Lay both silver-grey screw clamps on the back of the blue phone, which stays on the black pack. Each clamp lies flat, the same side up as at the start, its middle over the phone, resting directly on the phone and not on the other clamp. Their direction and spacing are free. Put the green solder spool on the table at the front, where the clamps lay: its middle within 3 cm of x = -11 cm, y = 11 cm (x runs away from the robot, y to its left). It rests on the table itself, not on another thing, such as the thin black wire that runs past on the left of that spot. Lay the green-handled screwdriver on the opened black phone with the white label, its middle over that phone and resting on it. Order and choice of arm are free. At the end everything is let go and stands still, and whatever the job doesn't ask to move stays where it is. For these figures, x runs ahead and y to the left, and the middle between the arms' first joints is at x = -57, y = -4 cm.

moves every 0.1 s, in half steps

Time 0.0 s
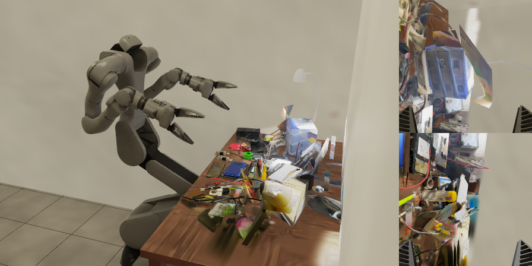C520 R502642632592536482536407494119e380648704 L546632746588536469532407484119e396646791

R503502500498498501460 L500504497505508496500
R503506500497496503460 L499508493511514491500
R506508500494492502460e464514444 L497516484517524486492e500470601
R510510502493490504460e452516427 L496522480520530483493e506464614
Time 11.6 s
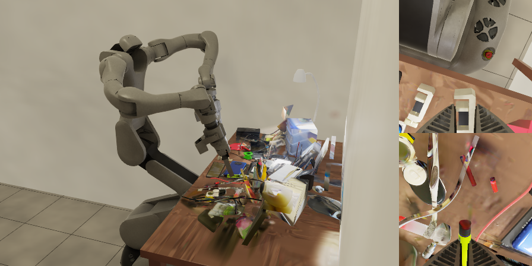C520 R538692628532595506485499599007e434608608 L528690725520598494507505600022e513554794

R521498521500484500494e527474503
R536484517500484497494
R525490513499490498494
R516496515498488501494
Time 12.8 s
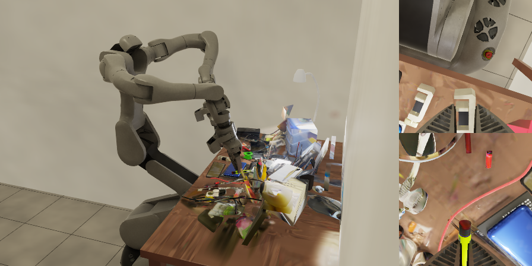C520 R550692641526595515454498589007e448596612 L528690725520598494507505600022e513554794

R530488516500488497494
R523496517500490497494
R526498520500488497494
R527498524502484499494e522482513
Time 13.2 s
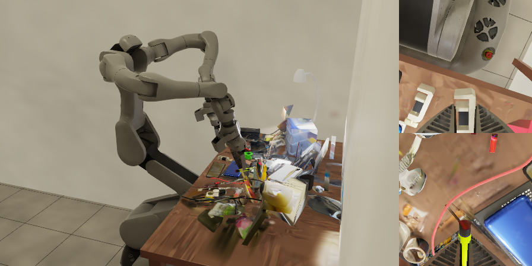C520 R553692644525595517448498585007e451595614 L528690725520598494507505600022e513554794

R528496523500484497494e522482513
R534488521500486494494
R528496523502486496494
R527498522500484497494
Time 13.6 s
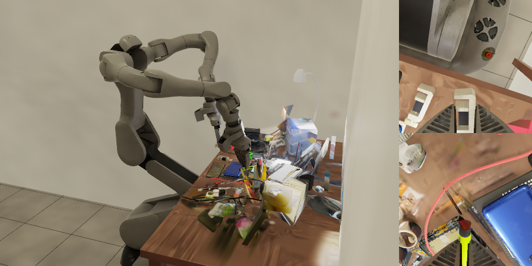C520 R558692649523595521438498578007e456592617 L528690725520598494507505600022e513554794

R527498524500482497494
R528498526502482496494
R521498518500488497494
R520502517500486497494
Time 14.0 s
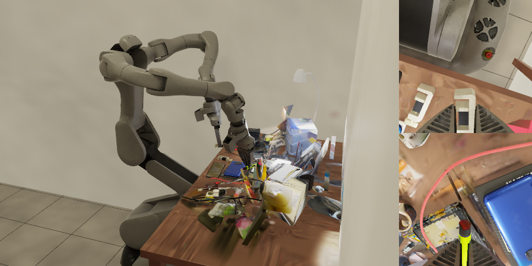C520 R563692654522595524430498572007e459592621 L528690725520598494507505600022e513554794

R523508520502482499494
R519506518502486499494
R512514514500494497494
R507526508
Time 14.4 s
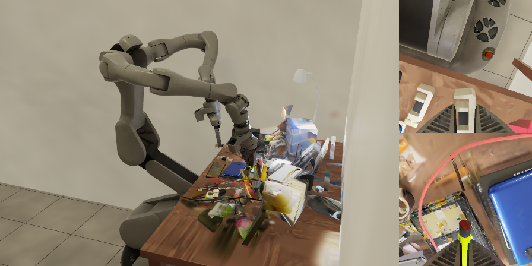C520 R566694657521594526425499567007e462592624 L528690725520598494507505600022e513554794

R503528503
R501524502
R498522501
R498516501
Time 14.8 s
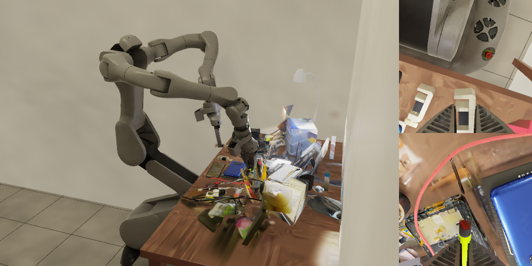C520 R566697657521594526425499567007e462594625 L528690725520598494507505600022e513554794

R500510500
R500506500500498500521
R498506501500498500521
R498506501500498500517
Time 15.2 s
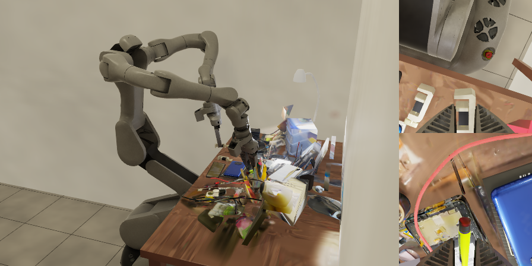C520 R567697657521594526425499566025e462595625 L528690725520598494507505600022e513554794

R498506501
R498504501
hold
hold
R497486497
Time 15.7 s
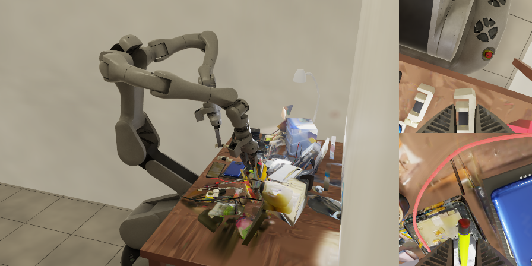C520 R567698657521594526425499566027e462595625 L528690725520598494507505600022e513554794

R495468494
R490442482
R483426478
R478420469
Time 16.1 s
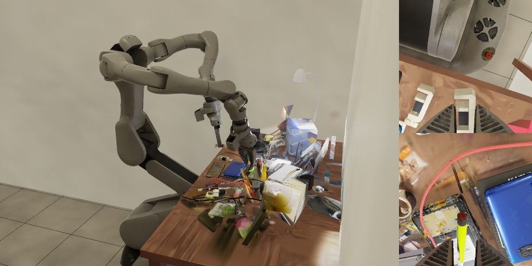C520 R563688655520594526424498565027e459589620 L528690725520598494507505600022e513554794

R474418464
R471416461
R469418461
R482450473
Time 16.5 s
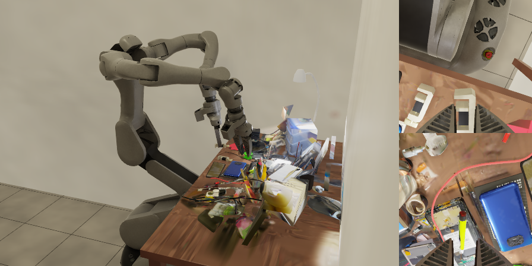C520 R558674649521594526424499565027e454581614 L528690725520598494507505600022e513554794

R495478488
R497494497
R499496498
R499496498
R499496498
hold
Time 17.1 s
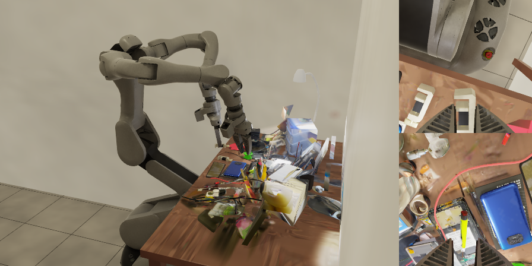C520 R557672648521594526425499566027e453580613 L528690725520598494507505600022e513554794

hold
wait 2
L503498482500504500490
L507498465500506500490
L508498445500510500490
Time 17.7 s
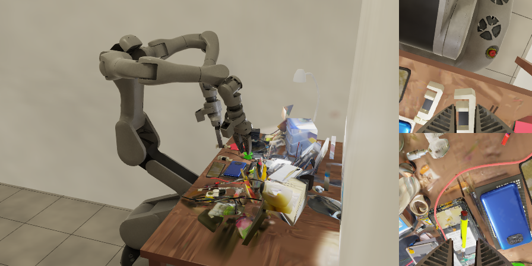C520 R557672648521594526425499566027e453580613 L529689720520598493510505599022e513554790

L509498434501512502490e506482428
L508500445501510502490e503480434
L515496441500510497490
L514496434500512500490
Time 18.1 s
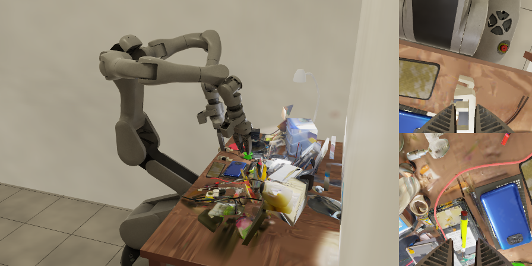C520 R557672648521594526425499566027e453580613 L531688707519598492517505598022e514552777

L510500435500512500490
L509502437500510500490e496498437
L507502432501512502490e493498432
L513498436502512499490
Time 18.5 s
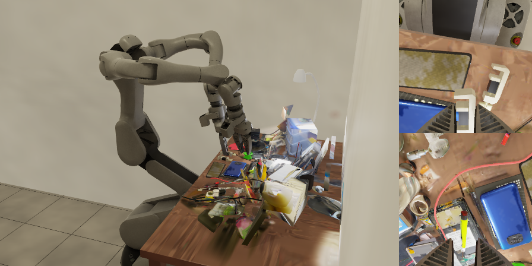C520 R557672648521594526425499566027e453580613 L534688694518598491525505597022e513552766

L510500433500512500490
L509504431500512500490
L509506437500510500490
L506506437500510500490
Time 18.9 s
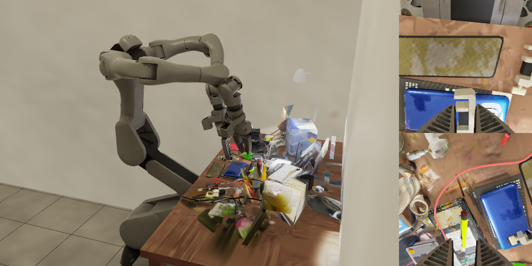C520 R557672648521594526425499566027e453580613 L536689681518598489532505595022e512555755

L507504432500512500490e480514435
L507504441501510502490e478510442
L506508452500510500490
L505516454500510500490
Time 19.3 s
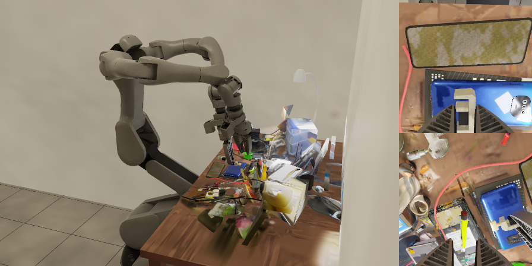C520 R557672648521594526425499566027e453580613 L538690669516598488538505592022e509558745

L503526470
L499534487
L500530500
L501522502
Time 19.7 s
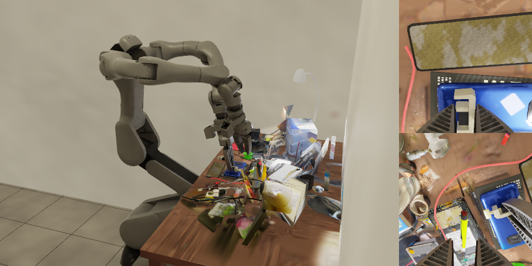C520 R557672648521594526425499566027e453580613 L538695666515598488540505591022e507562741

L503510500
L506502500
L506500500500498497517
L506500500500500497517
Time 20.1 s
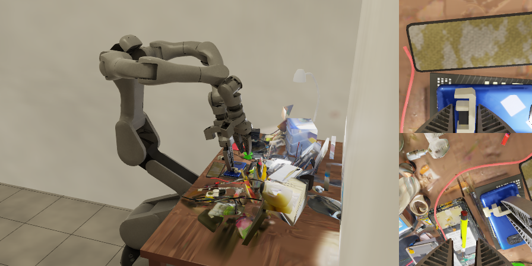C520 R557672648521594526425499566027e453580613 L538696666516598488540505592031e507563741

L504500502502500499512
L504500502
hold
hold
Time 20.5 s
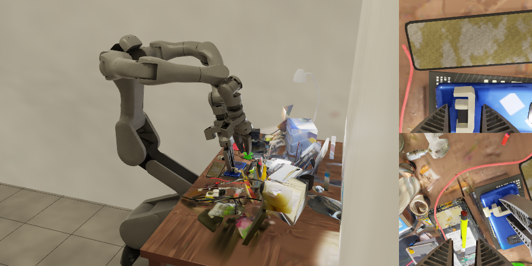C520 R557672648521594526425499566027e453580613 L538696666516598488540504592037e507563740

hold
L498490501
L497478500
L497460500
L496450501
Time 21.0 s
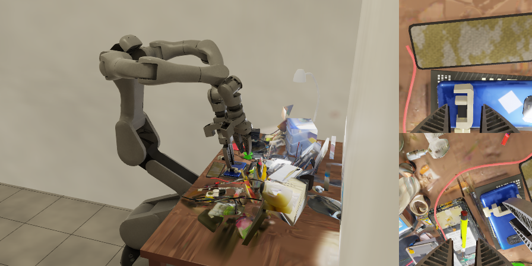C520 R557672648521594526425499566027e453580613 L538691667516598489540504592037e507560741

L499466498
L502486499
hold
hold
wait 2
